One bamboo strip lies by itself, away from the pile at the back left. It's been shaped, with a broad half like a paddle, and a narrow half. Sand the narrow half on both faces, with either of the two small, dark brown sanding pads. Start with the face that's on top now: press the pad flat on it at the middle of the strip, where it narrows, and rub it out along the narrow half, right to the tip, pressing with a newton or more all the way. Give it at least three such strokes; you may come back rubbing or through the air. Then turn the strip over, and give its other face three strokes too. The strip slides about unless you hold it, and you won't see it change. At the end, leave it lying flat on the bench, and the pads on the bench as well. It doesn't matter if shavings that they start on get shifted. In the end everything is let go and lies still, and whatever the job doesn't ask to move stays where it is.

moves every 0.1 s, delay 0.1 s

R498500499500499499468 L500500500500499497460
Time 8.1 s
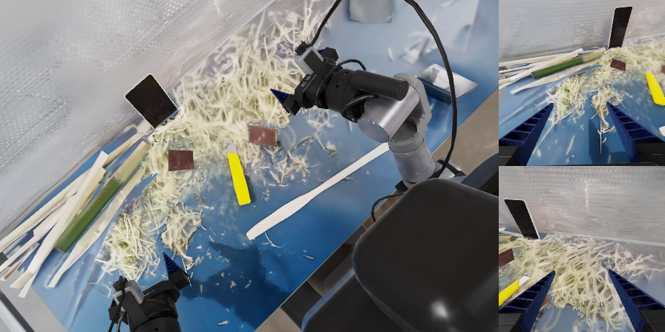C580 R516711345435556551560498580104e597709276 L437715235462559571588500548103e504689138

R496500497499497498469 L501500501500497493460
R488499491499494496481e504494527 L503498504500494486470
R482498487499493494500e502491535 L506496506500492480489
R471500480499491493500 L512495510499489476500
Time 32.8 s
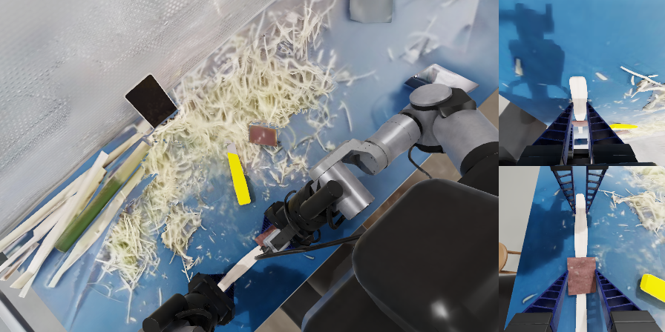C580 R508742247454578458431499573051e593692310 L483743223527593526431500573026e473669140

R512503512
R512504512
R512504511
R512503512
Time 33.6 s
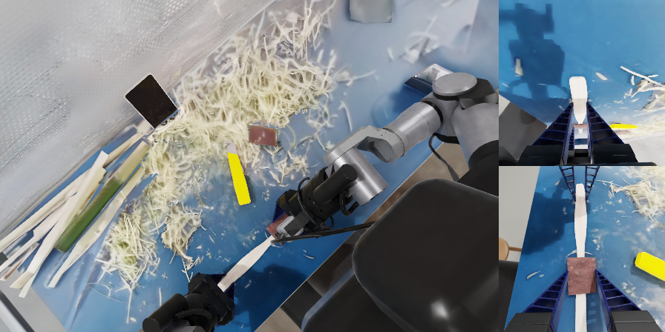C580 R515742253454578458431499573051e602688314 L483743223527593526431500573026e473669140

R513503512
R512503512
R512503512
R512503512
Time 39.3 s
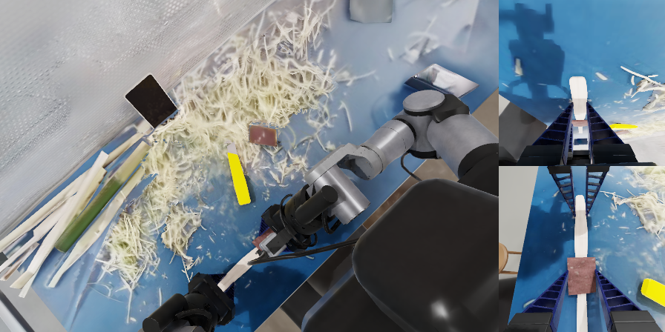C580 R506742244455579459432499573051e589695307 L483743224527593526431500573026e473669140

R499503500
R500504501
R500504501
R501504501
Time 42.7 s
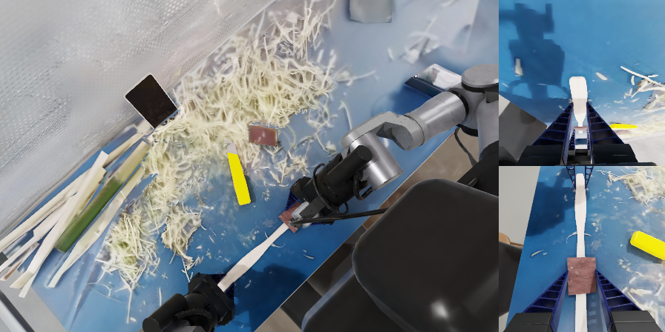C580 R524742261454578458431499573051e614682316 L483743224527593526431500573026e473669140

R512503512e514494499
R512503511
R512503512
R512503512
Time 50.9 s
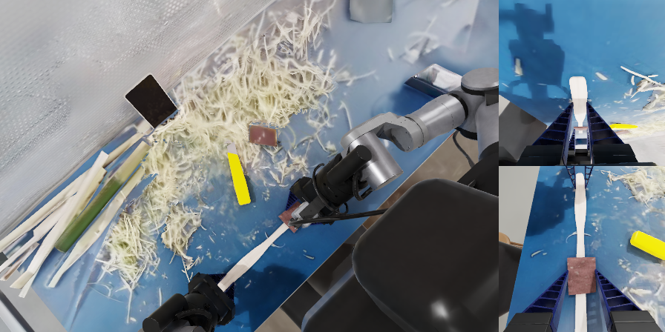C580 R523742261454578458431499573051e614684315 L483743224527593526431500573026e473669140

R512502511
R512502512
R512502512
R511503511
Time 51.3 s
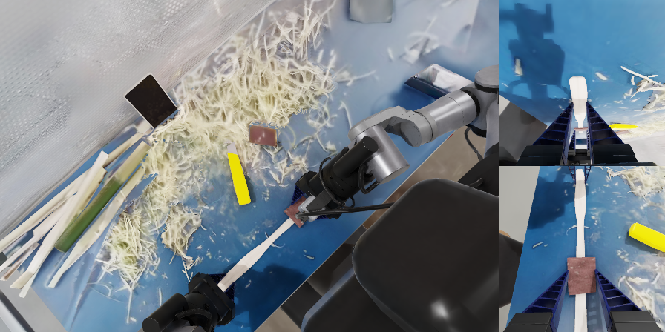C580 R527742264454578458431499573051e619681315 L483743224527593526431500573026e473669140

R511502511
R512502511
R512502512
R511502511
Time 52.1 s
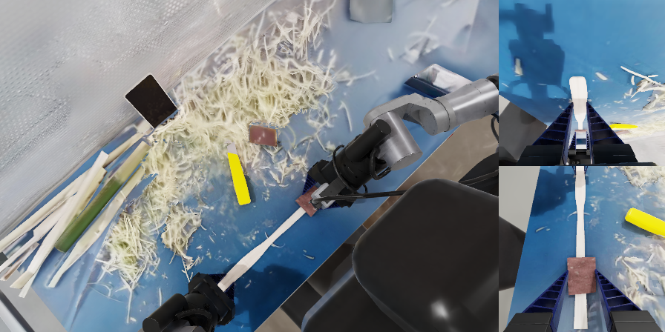C580 R534742271454578458431499573051e627672317 L483743224527593526431500573026e473669140

R511502511
R511502511
R511502512
R510502512
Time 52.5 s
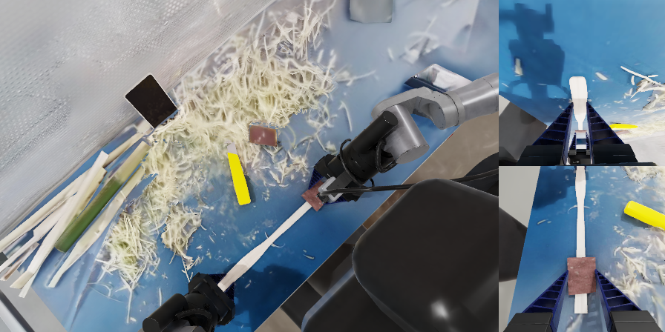C580 R538742274454578458431499573051e631667317 L483743224527593526431500573026e473669140

R510502512
R511503512
R511502512
R511502512
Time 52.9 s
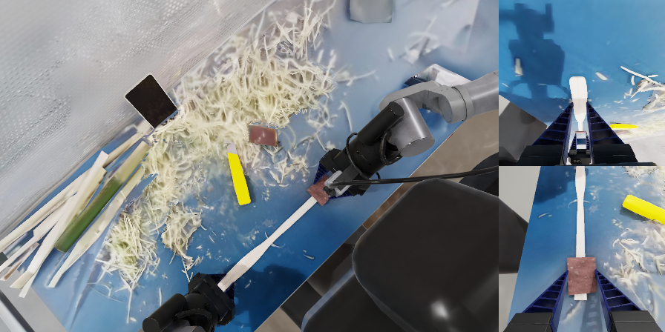C580 R542742277454578458431499573051e634662317 L483743224527593526431500573026e473669140

R511502512
R511502512
R510502511
R508502510
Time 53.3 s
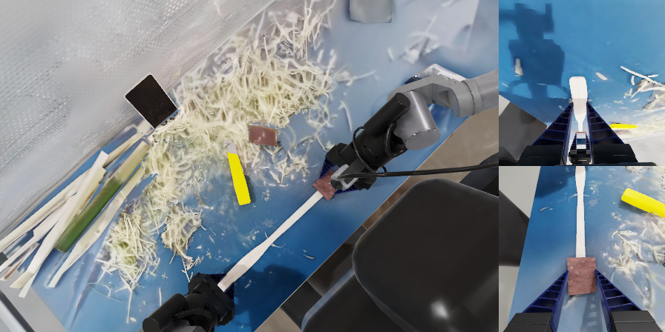C580 R545742281454578458431499573051e636658317 L483743224527593526431500573026e473669140

R505502507
R503502505
R502502504
R502502504
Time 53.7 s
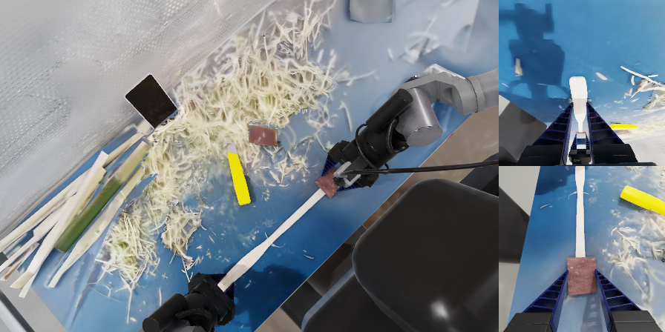C580 R546742282454578458431499573051e637656317 L483743224527593526431500573026e473669140

R502502504
R502502504
R502502504
R502502504
R501495503
R499487502
R490479504500509500490
R482474507500518501490
R495485523501522501490 L499500499
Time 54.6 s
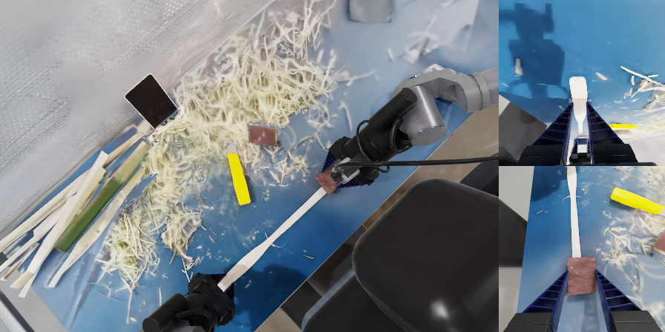C580 R545737284452579463440500580051e638652318 L483743224527593526431500573026e473669140

R509496537500524501490 L499499499
R520509540500519500490
R521515535501512500490 L500499499
R516515523500506499490
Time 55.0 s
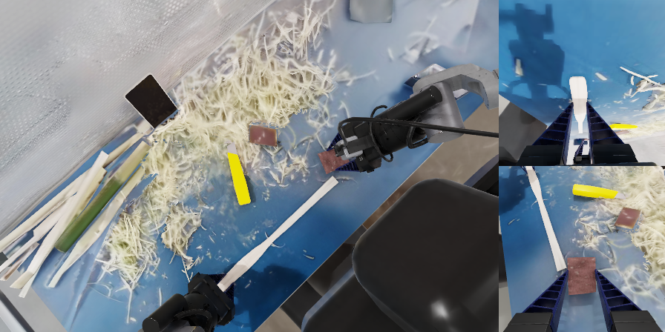C580 R548736298442578479465499594051e642642316 L483743223527593526431500573026e473669140

R509513512
R503508505
R500505503
R499503501
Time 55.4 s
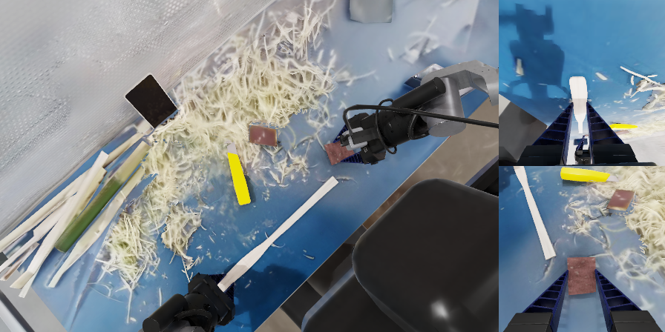C580 R552741303442579481468500595051e642641315 L483743223527593526431500573026e473669140

R499502501
hold
hold
R498499500
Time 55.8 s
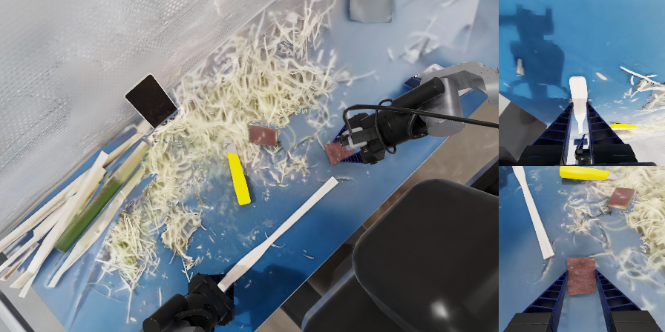C580 R552742303442579481468500595051e642642315 L483743223527593526431500573026e473669140

hold
hold
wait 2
R500499500500500500514
R500499500500500500506
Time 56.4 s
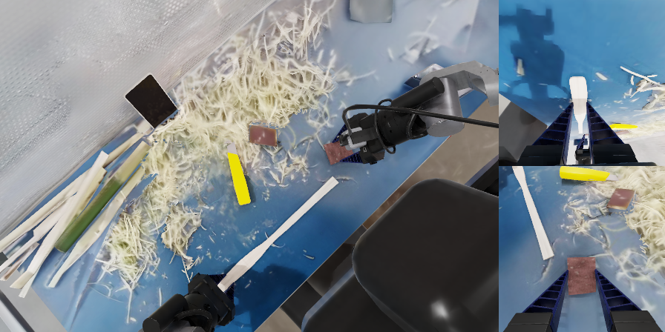C580 R552742303442579481468500595051e642642315 L483743223527593526431500573026e473669140

hold
hold
hold
hold
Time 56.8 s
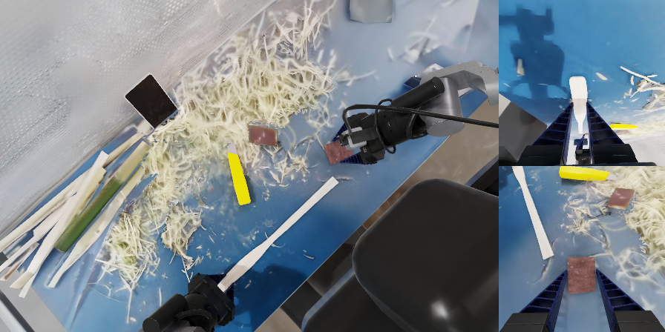C580 R552742303442579481468500595057e642642315 L483743223527593526431500573026e473669140

hold
R496494498
R492488496
R475484485501496501500
R461483475501493500500
R448483463501490501500
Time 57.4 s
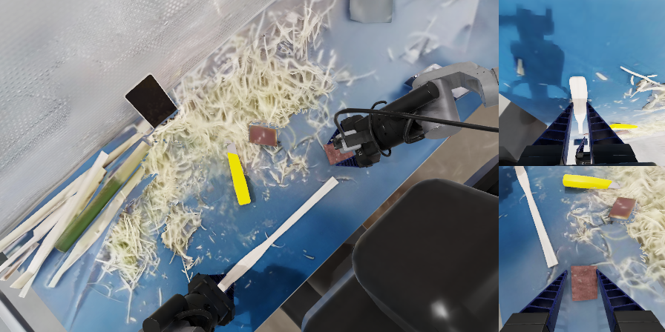C580 R546738299443580479466500594057e640647316 L483743223527593526431500573026e473669140

R445487457501488501500
R448492448500486501500
R452496445500484501500
R465504443500483501500
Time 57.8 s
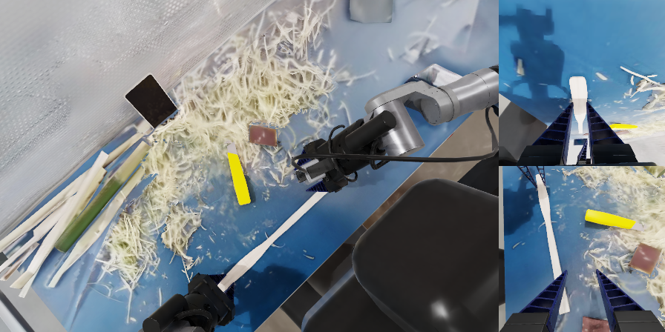C580 R525734280447580470450500587057e623672319 L483743223527593526431500573026e473669140

R475509442500483501500e450540487
R490514453500487500500e471530484
R499516467499492500500
R504516483500496499500
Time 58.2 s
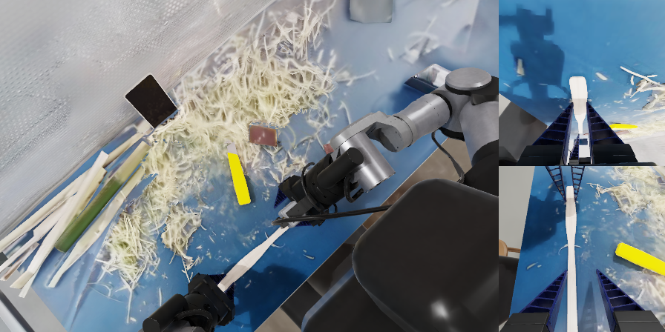C580 R516737260453579460434498575057e605686315 L483743223527593526431500573026e473669140

R504513490
R502509496
R502506497
R501504499
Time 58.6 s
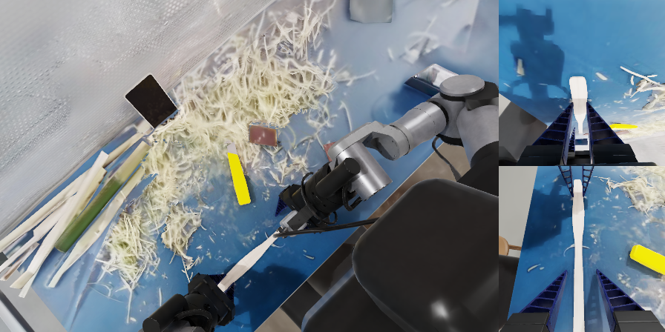C580 R517741256454579459432499573057e605689313 L483743223527593526431500573026e473669140

R501504499
R501505499
R501505499
R501503499
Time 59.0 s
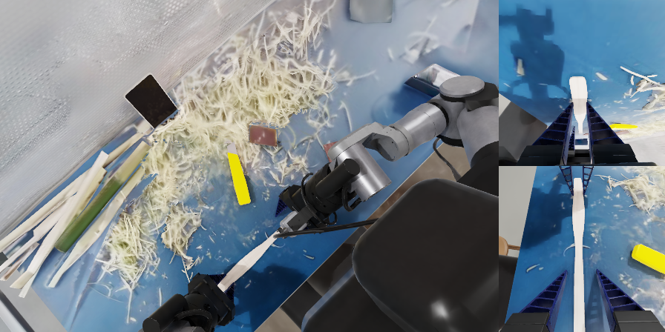C580 R517742256454579459432499573057e605689313 L483743223527593526431500573026e473669140

R500502500
hold
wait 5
R501501500500500500460
R501501500500500500460
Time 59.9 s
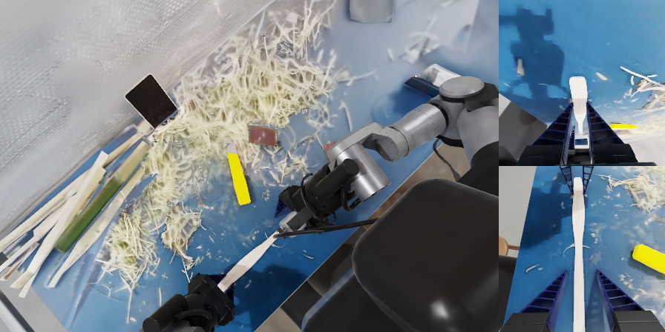C580 R517742256454579459432499573050e605689312 L483743223527593526431500573026e473669140

R501501501500500500460
R501501501500500500476
R500501502500501500484
R500501502501501500485
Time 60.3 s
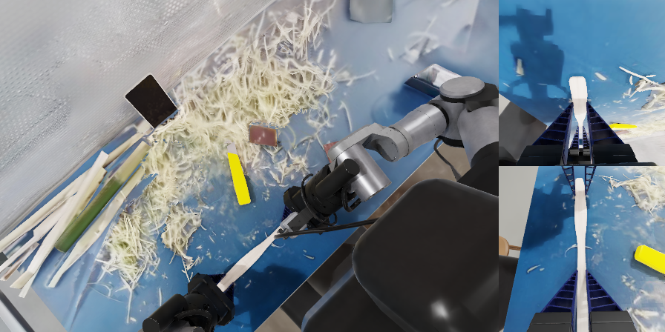C580 R517742255454578458432499573016e606689312 L483743223527593526431500572026e473669140

R500501502501501500485
R500501502
R500501502
R500501502
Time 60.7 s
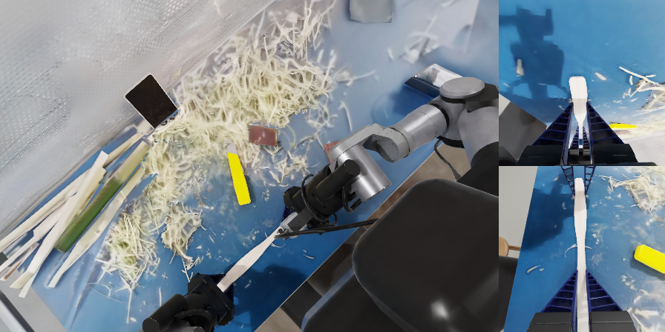C580 R517742255454578458432499573016e606689312 L483743223527593526431500573026e473669140

R500501502
R500501502
R500501502
R500501502
R500501502
R500501502 L500500500500500500539
R500501502 L500500500500500500539
R500501502 L500499500500500500532
R500501502 L499499501500500501512
R501501502
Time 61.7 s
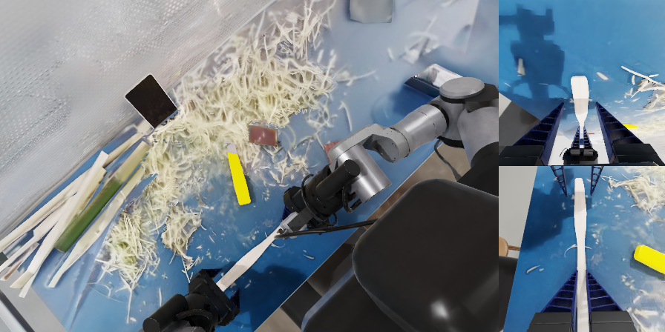C580 R517742255454578459432499573016e606689312 L484743223527593526432500573062e473669140

hold
hold
hold
L498493500
L497485499
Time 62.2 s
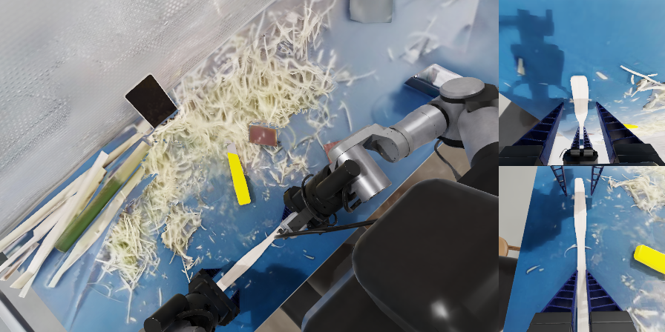C580 R517742255454578459432499573016e606689312 L483742223527593526432500573063e474668139

R499495502 L491475497510503502500
R498489503 L487469495520506504500
R490475504498500498490 L482468491526505507500
R482464504496500497490 L479468491530506509500
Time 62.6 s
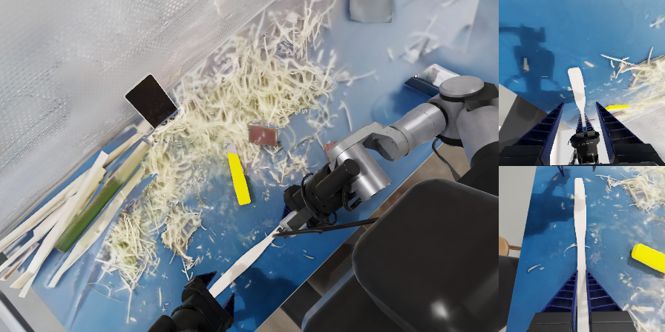C580 R517740256456579458433501574016e603688313 L481731222526587542438482576063e482663132

R472458506491503494490 L476470489530504511500
R472458505486505489490 L474471490530503513500
R470458505483506486490 L476473489530502514500
R472459503481506485490 L477474489530501515500
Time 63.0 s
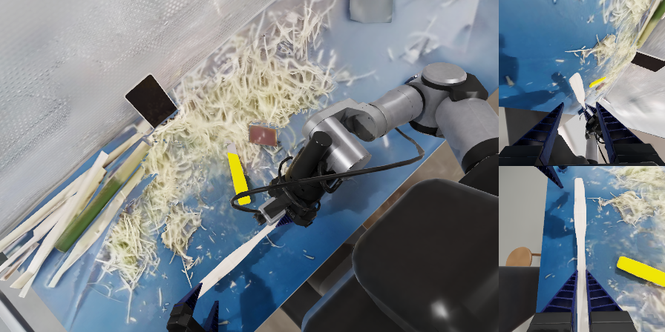C580 R509725256465577447437523574016e589684318 L473718220519564574452440564063e505669125

R475460499480506485490 L478475489529500516500
R477462496479506485490 L477475490529499517500
R481463492478506485490e471498490 L478476491529497518500
R484465491477507484490e475500489 L478476491529495518500
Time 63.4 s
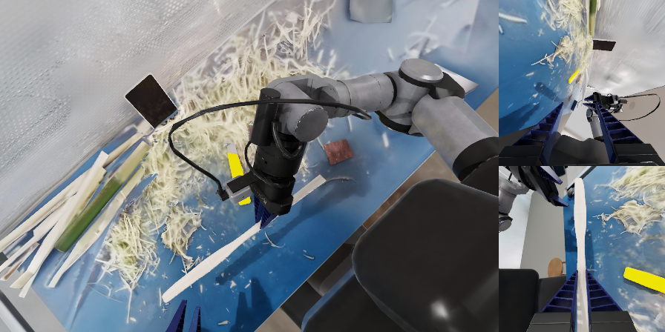C580 R500709254477564427452557566016e574680317 L465707216509530595473409531063e517682131

R487466487476507484490 L480478491528493519500
R489468487476506485490 L481479491527491519500
R494473487478505487490 L485483493525491517500
R496478488479506488490 L487487495522491515500
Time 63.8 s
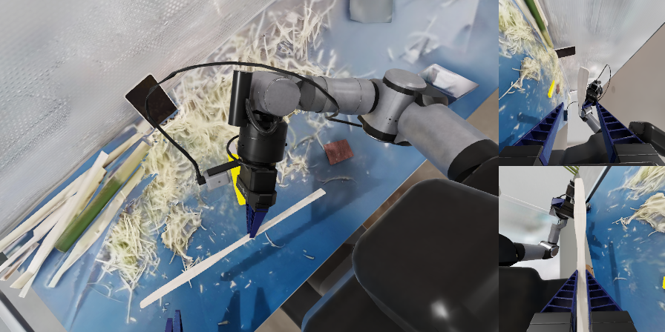C580 R496696249482541411473585545016e567681313 L458698213497491600500400491063e520694142

R498487492485504492490 L492493497515493510500e500509511
R499494496490502495490 L495497498509495506500e501501501
R499496499495501498490 L498501499503497502500
hold
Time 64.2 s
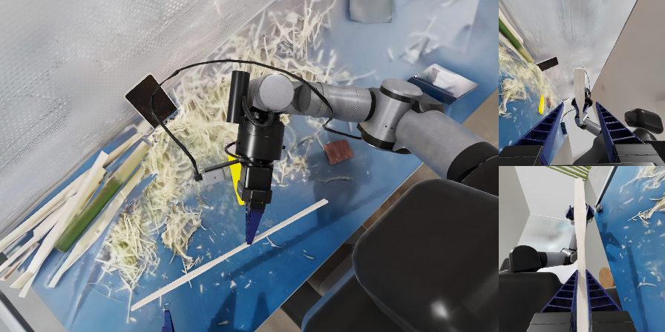C580 R495692246481526405485595529016e567684310 L455695212492472596515405473063e520698147

R500498500
R500498500
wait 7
L499498506
L499496512
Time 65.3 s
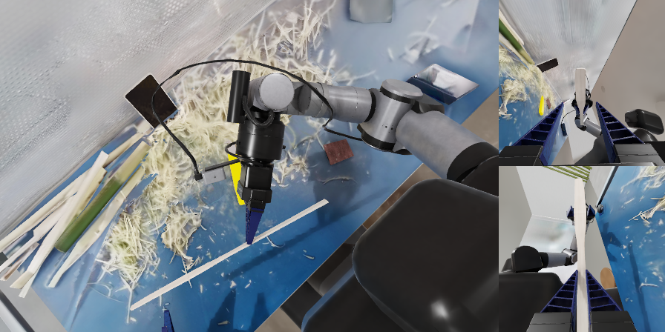C580 R495692246481525405485595528016e567685310 L455695212491471595515405473063e520698148

L498494524
L497491532e497501501
L499491527e496499498
L501494519
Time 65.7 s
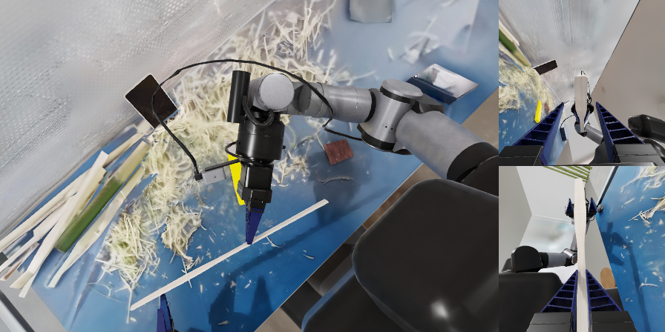C580 R495692246481525405485595528016e567685310 L453692221490471595515405473063e520699149

L500498510
L500499504
hold
hold
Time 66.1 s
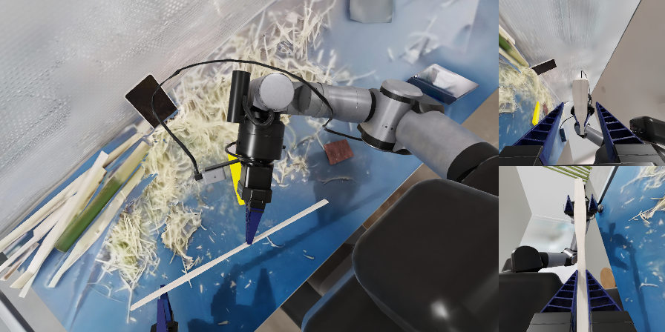C580 R495692246481525405485595528016e567685310 L453691224491471595515405473063e520699149

L500500501500501499460
L500500501500501499460
L500500500500500500460
L500500500500500500469
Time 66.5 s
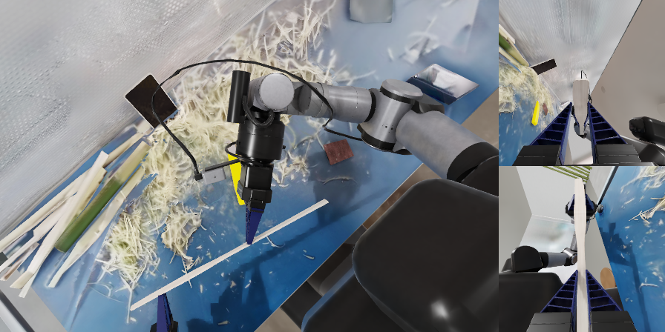C580 R495692246481525405485595528016e567685310 L453691225491471595515405473029e520699149

L500500500500500500475
L500500500500500500475
L500500500500500500475
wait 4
R500500500500500500540
R500500500500500500540
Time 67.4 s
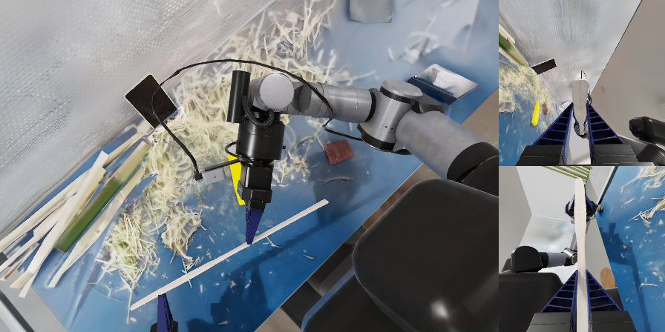C580 R495692246481525405485595528020e567685310 L453691225491471595515405473026e520699149

R500500500500500500540
R500500500500500500529
R500500500500500500514
R500500500500500500506
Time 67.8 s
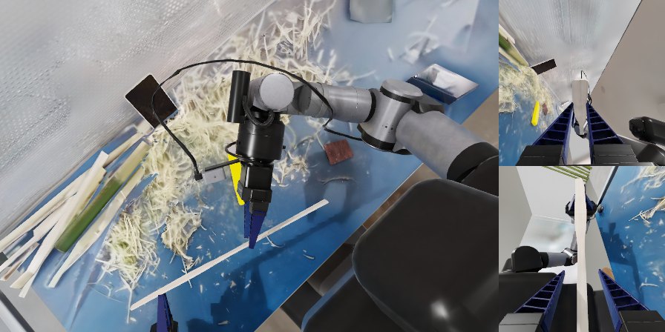C580 R495691246481525405485595528069e568685310 L453691225491471595515405473026e520699149

hold
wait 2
R502499506
R504498511
R515498523
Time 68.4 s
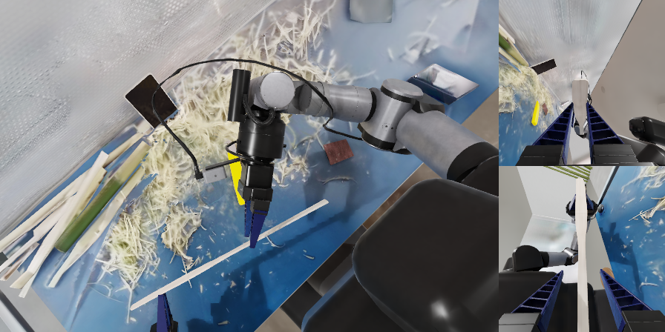C580 R496691247481525405485595528072e569685310 L453691225491471595515405473026e520699148

R525498531 L499501500498500499490
R538504535505503503500 L491504502491499495490e496486481
R546509534509504506500 L483506503484498491490e492478472
R550516532513505509500 L473511504478497488490
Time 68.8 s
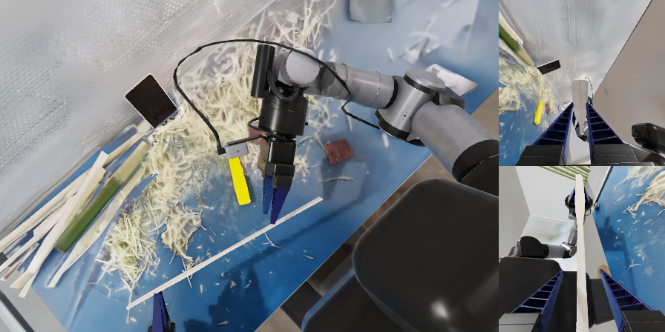C580 R508692260478528407483593532072e581684315 L450692225488480597510402481026e518695144

R548520530517506510500e570491511 L463515505474496486490
R545524529519506511500e571486505 L462518504472496485490
R543526529521505511500 L465520504472497484490
R540529529522505510500 L472523503472497482490
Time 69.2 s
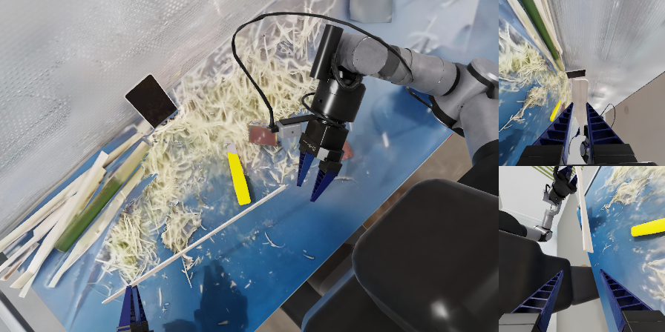C580 R527700273465546418473579555072e609681318 L435699227482521596487403518026e504680132

R538530530522505510500 L476525501472496482490
R535532531523505509500 L486528499471497481490
R532533532523505508500 L493529497471497480490
R528533532524504508500 L504530495472496480490
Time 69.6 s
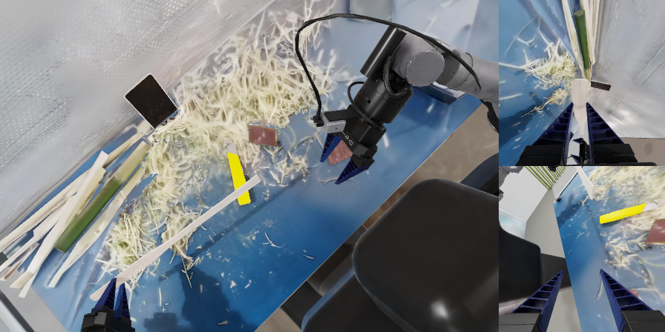C580 R541713286452564440468551580072e633676310 L427710227489561578459425553026e481654130

R526535533525503507500e536501459 L511531493472496480490
R522532530524503505500e528504460 L524532490474496479490
R517529527523503504500 L529528493479498482490e472468536
R509516514513501502500 L522519492485499489490
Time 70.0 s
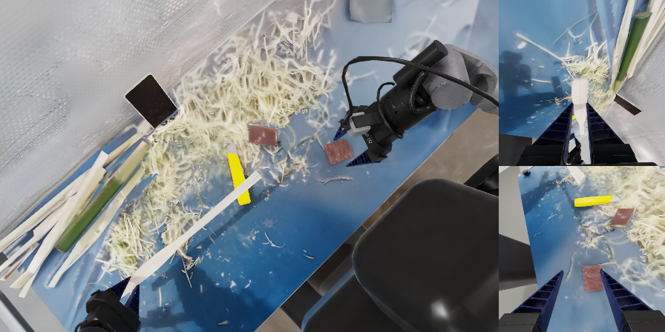C580 R551727300443576468468516593072e647675296 L433722225507586550439464571026e464634142

R504508505508501501500 L529518490485498489490
R502507508511501502500 L543524489483497486490
R502505503507500501500 L554526491488499487490
L555523493493500492490
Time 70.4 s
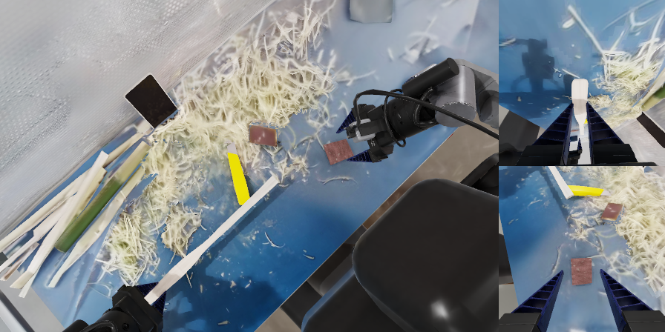C580 R553731304441579480469500595072e650675288 L447731220522593531432492573026e460635148

L548521492496500496490
L543519492
L528514494
L519510495
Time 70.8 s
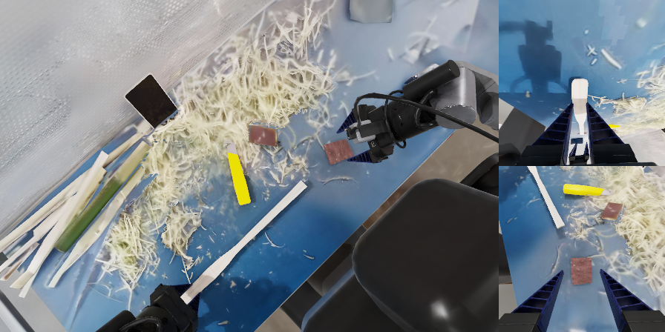C580 R553731304441579481469500595072e651675288 L465740218527593526431499573026e460636147

L508506498
L506505498
L503503499
L503503499
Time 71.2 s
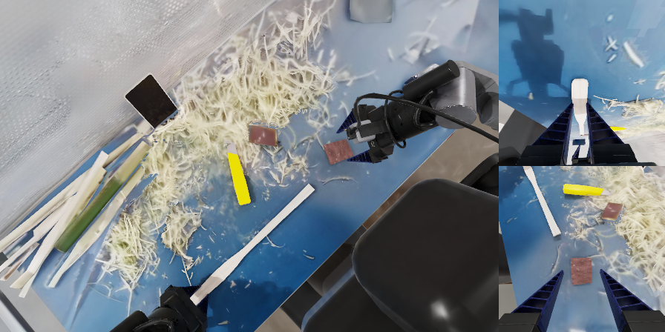C580 R553731304441579481469500595072e651675288 L468742217527593526432499573026e460637146

L501502500
hold
hold
hold
